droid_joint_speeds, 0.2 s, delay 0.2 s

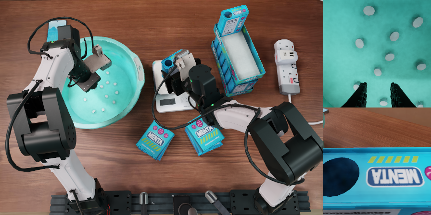R joints 33 107 47 36 1 0, 417 11 99, 77 47 -43, 52 -85 0, 79. L joints 7 116 83 -54 3 53, 385 290 51, 6 -7 -100, -71 -71 0, 22. Camera 25 43 903, 30 1 -95, -1 -100 -2

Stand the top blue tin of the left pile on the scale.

[0.03, 0.14, -0.05, 0.20, 0.10, 0.04, 0.57, 0.00, 0.00, 0.00, 0.00, 0.00, 0.00, 0.75]
